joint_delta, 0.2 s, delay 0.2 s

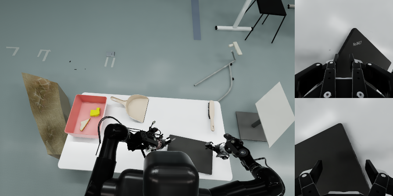R joints 54 -67 3 87 -26 33 -33, 295 -386 45, 11 17 -98, -53 -83 -20, 83. L joints -94 -5 31 -85 -28 17 9, 323 -80 57, 24 -46 -85, 39 -76 52, 26. Camera -16 47 1278, 49 2 -87, 7 -100 2

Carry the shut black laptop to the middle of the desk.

R519520463490504485513499 L537498469525545503538499
